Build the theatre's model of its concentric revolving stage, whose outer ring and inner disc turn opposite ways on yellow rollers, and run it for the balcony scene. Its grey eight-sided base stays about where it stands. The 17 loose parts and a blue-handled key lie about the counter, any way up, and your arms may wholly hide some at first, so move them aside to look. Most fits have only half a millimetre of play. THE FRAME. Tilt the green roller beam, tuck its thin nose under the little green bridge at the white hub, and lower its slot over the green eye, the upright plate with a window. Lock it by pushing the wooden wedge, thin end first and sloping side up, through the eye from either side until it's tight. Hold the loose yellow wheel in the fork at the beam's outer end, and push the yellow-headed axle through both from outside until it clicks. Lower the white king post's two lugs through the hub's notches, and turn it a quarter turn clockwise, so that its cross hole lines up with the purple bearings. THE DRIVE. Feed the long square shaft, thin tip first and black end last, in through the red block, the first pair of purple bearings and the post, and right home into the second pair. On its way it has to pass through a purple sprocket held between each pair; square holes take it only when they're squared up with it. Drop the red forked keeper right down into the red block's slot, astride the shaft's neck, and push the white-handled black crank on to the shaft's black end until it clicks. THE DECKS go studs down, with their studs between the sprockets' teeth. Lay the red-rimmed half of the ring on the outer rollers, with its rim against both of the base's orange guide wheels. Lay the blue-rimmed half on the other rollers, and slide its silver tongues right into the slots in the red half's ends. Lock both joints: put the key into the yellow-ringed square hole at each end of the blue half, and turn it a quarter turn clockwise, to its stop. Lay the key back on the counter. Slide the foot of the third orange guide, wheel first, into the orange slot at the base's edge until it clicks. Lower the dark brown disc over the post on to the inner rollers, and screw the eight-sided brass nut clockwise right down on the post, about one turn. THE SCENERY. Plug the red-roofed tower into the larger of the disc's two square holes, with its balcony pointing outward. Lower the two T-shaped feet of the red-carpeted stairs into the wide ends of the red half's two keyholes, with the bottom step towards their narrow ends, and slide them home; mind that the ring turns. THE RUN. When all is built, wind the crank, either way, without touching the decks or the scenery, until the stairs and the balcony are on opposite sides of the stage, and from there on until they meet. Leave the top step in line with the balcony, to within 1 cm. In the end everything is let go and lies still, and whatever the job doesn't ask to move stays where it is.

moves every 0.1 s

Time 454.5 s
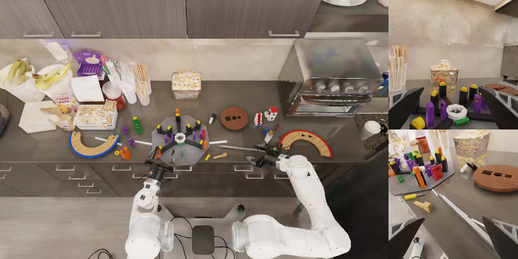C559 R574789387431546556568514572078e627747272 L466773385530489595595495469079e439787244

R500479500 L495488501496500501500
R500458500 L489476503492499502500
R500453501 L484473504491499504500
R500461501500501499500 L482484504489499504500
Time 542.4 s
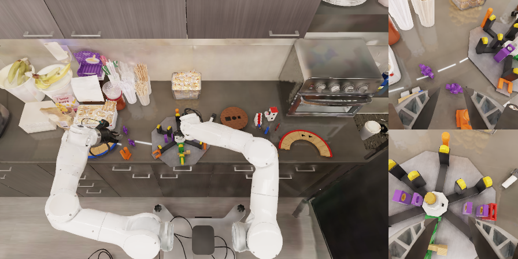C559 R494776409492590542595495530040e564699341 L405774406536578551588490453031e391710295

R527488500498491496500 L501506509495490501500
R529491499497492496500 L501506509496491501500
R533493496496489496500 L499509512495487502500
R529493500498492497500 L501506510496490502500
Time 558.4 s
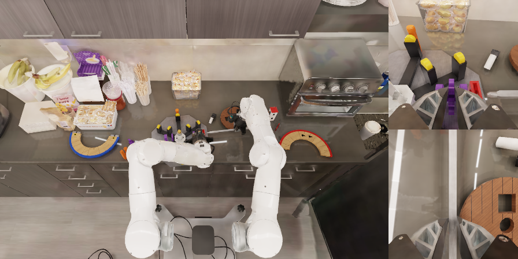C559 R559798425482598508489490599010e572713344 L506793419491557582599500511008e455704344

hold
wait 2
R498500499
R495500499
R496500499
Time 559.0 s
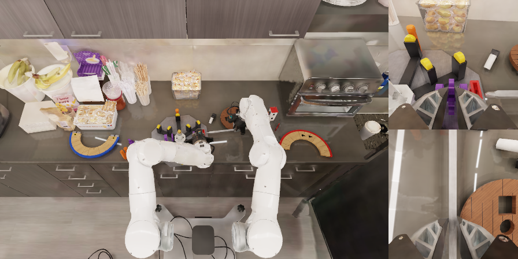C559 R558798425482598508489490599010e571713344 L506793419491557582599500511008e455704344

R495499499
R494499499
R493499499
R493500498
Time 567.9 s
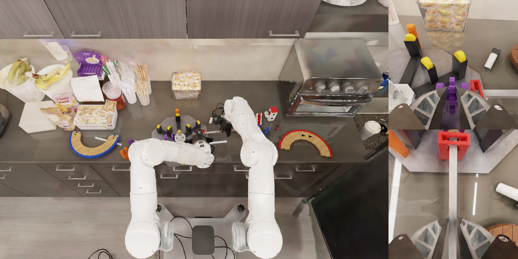C559 R538798422481598508488490599010e562707343 L506793419491557581599501511011e457702343

R495499500
R495499500
R495499500e493497499
R494499500e492497499
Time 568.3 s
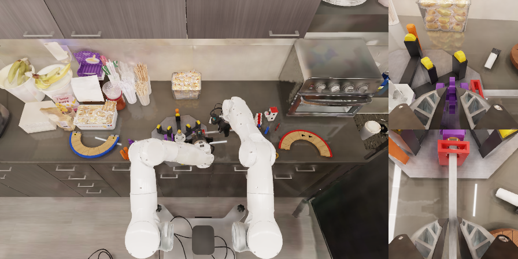C559 R536798422481598508489490599010e560707343 L506793419491557581599501511011e457702343

R494499500
R496500500
hold
hold
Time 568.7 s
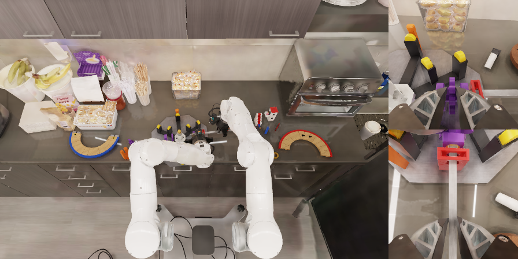C559 R534798422482598508489490599010e558707343 L506793419491557581599501511011e457702343

hold
hold
R500499500500500500514 L500500500500500500507
R500499500500500500512 L500500500500500500507
R501499500500500500507 L500500500500500500505
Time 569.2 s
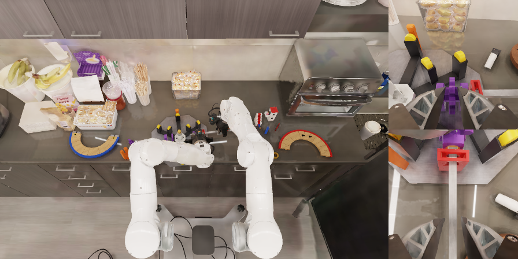C559 R534798422481598508488490599021e558707343 L506793419491557581599501511017e457701343

hold
hold
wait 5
R504486499 L501488490500500500513
R509472498 L503477480500500500513
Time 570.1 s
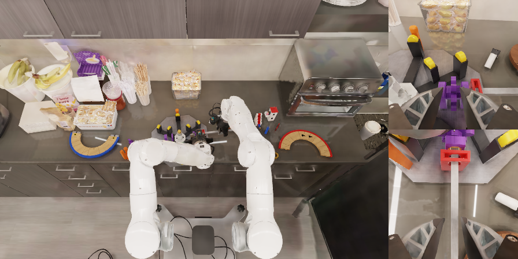C559 R535795421481598507488490599021e560705343 L506790416490557581599501511026e456699343

R521476501503501503500 L501477481498499499507
R531490501504501506500 L495483486495498499500
R533497500502502506500 L494487491495498499500e480496496
R533498502503503506500 L491490495494498498500e476501498
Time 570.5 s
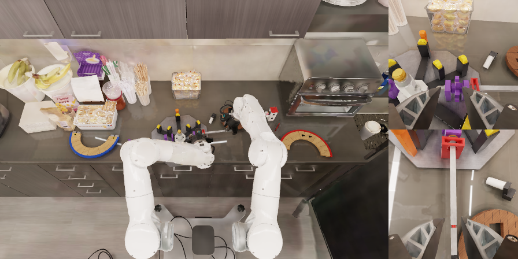C559 R546789422474596512490485598021e569699340 L504783411489562577599501513030e451694340

R534500503504502507500 L486495496490497498500
R539501501504502508500 L484494498490496498500
R525501501502502505500 L492494501495498499500
R525501501503503505500 L489495501494497499500e481510500
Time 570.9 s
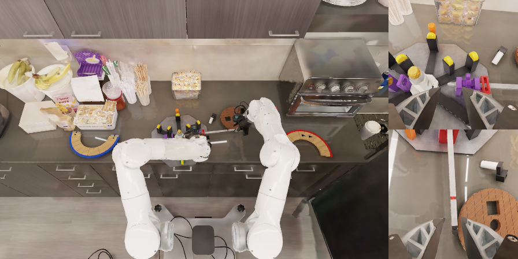C559 R558789422465592518494479598021e579699337 L499782410487572569599501517030e444694339

R529500503505502508500 L483495499490496498500e475514500
R537501502504503509500 L480495500490495498500
R537501504505503511500 L478496499489494499500
R537502505506503513500 L474495500487493499500e480513498
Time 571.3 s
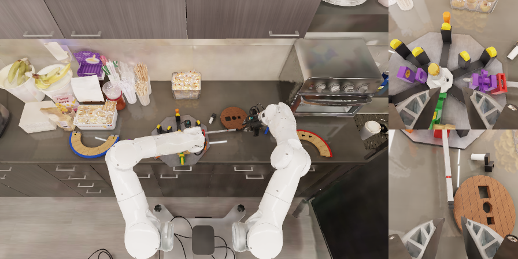C559 R571789424452584525499471596021e589704335 L490780409484582554597504523030e436697338

R529502504505503510500 L479494502491495498500e482516500
R520503504505503511500 L476497500491494498500
R514503505507503515500 L469497498488492499500
R513505502504503509500 L478496501493494499500
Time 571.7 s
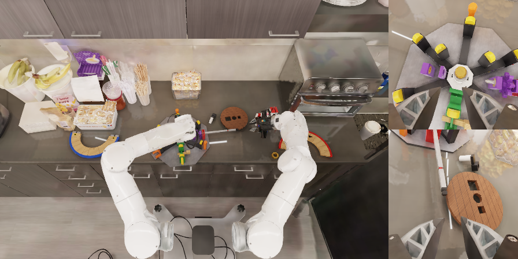C559 R578790425440573534508464593021e597712333 L479779409481590540595507531030e430701337

R504506502503502507500 L478496501494495500500e491508499
R494506505505501510500 L471498498492494500500e489509498
R496511502504502511500 L465499500492492499500
R491514503505502511500 L466499499493492500500
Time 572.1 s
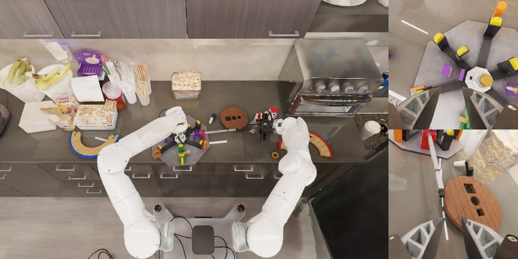C559 R576792426431561539515459590021e600719333 L467778408478593528592511539030e426703336

R486518504505502511500 L464500499495492501500
R483522502504502511500 L465500499496493500500
R490513501502502507500 L465500499497492500500
R497505500 L464501499499492500500
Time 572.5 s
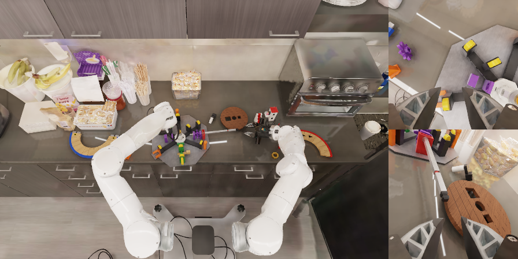C559 R572798427425550543522457588021e600727333 L454778408474594521587514547030e421706334

L466502499500493501500
L465504498501492501500
L464504499503492501500
L463504499504492501500
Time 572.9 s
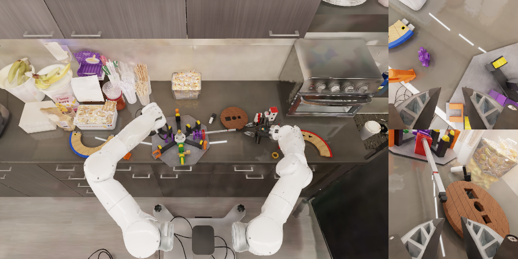C559 R572798427425550544522457587021e600727333 L437780407471593520580513558030e414708329

L466507498506491501500
L467508498507492501500e483500484
L471508498506494500500e485500485
L482504499504496500500
